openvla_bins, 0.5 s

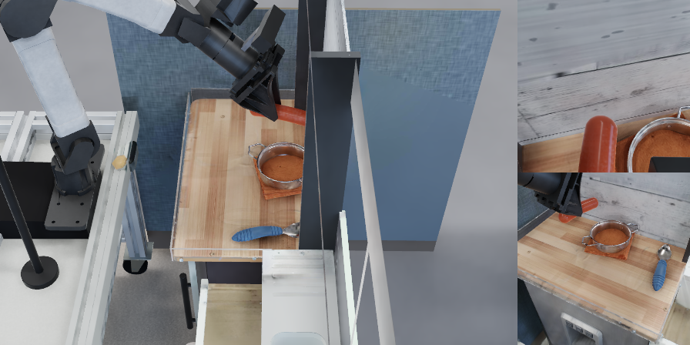R 26 -110 1224, 77 57 28, -26 69 -68, 22. Camera 881, 0 -70 -72

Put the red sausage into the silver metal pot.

127 171 106 137 87 144 25
